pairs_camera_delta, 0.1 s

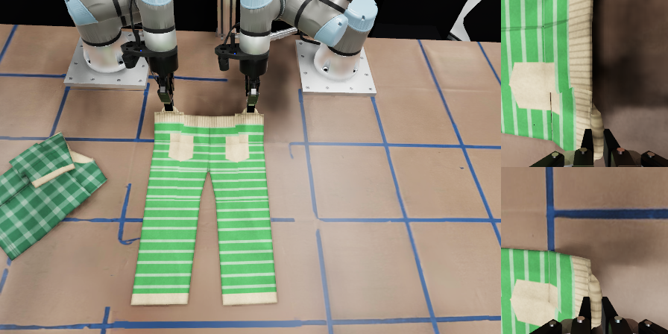R -231 -173 948, -5 75 66, -5 -67 75, 11. L 0 -171 963, -5 75 66, -6 -66 75, 11. Camera 810, 7 -50 -86

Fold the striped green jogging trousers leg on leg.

R: position x=+0 y=-1 z=+3 rotation rx=+0.3 ry=-0.1 rz=+0.1 grip=-11 | L: position x=+1 y=-1 z=+4 rotation rx=+0.3 ry=+0.2 rz=+0.0 grip=-11
